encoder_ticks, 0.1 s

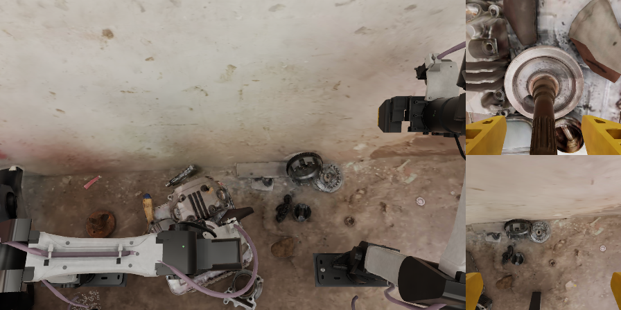R joints -13 78 98 -85 -5 -11, 273 -389 300, 44 0 -90, -1 -100 0, 94. L joints -87 95 68 -59 -14 -19, 58 36 88, 26 -6 -97, -90 -39 -21, 54. Camera -27 -47 893, 35 2 -94, 0 -100 -2
1895,2932,3160,1084,1988,1919,94,1057,3132,2821,1382,1886,1832,54

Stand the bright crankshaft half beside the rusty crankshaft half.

1895,2932,3160,1084,1988,1919,94,1057,3132,2818,1379,1889,1832,55
